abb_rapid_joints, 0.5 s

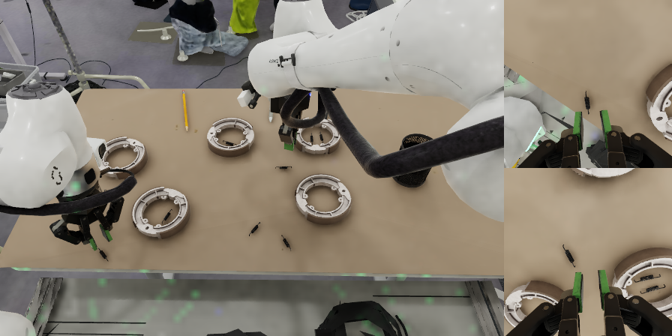R joints 62 22 -33 -105 16 120 -46, 517 -77 62, -6 0 -100, 95 -31 -6, 17. L joints 0 -40 -22 -168 -15 122 -50, 258 319 51, -11 4 -99, 67 -74 -10, 21. Camera -124 -6 705, 66 2 -75, 1 -100 -2
T_ROB_R: MoveAbsJ [61.7,21.7,-32.9,-105.5,15.9,120.4,-45.8], vmax, fine, tool0;
T_ROB_R: g_MoveTo 16.8;
T_ROB_L: MoveAbsJ [0.5,-40.4,-22.0,-167.5,-15.5,121.6,-49.7], vmax, fine, tool0;
T_ROB_L: g_MoveTo 20.9;

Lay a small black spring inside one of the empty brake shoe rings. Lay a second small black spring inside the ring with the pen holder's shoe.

T_ROB_R: MoveAbsJ [62.3,18.7,-28.3,-113.4,11.9,129.8,-62.9], vmax, fine, tool0;
T_ROB_R: g_MoveTo 17.4;
T_ROB_L: MoveAbsJ [0.9,-37.3,-23.9,-171.4,-17.2,128.3,-52.4], vmax, fine, tool0;
T_ROB_L: g_MoveTo 21.2;
